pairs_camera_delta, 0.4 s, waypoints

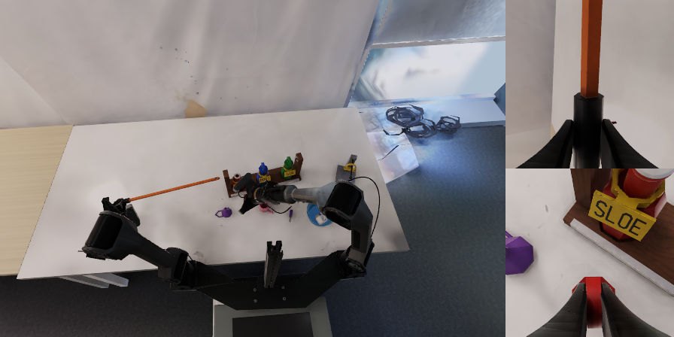R -19 118 1058, -37 17 91, 63 -68 38, 10. L -500 134 1000, -13 -54 83, 14 82 55, 20. Camera 1031, -3 -52 -86

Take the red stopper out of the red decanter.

R: position x=+4 y=+10 z=+17 rotation rx=-0.3 ry=+0.4 rz=+0.4 grip=-5 | L: position x=+0 y=+0 z=+0 grip=-20
